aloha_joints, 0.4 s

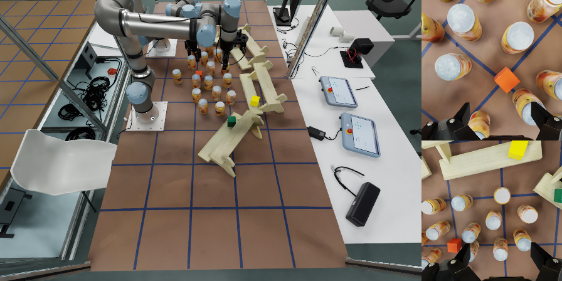R joints 88 -88 92 -91 -85 1, 500 -235 308, -5 9 -99, -5 -99 -9, 88. L joints -124 -90 -117 -62 91 -76, 304 13 161, 0 1 -100, 67 -75 -1, 88. Camera 428 -1130 1005, -1 49 -87, 100 0 -1
[-2.168, -1.577, -2.045, -1.088, 1.590, -1.327, 1.00, 1.535, -1.544, 1.608, -1.596, -1.483, 0.018, 1.00]

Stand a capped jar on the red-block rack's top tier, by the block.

[-2.374, -1.585, -2.185, -0.936, 1.580, -1.780, 1.00, 1.535, -1.544, 1.608, -1.596, -1.483, 0.018, 1.00]
